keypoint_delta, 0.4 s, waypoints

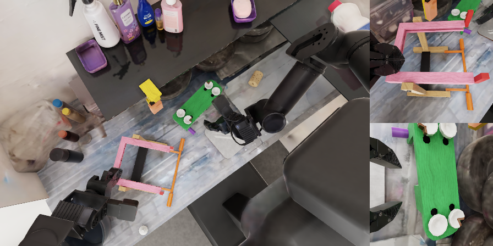R 124 929 238, -32 87 38, 77 0 64, 69. L -234 760 -3, 8 91 41, -19 42 -89, 0. Camera 950, 0 98 22, 100 0 0

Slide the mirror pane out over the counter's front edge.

R500504499497500498504500503
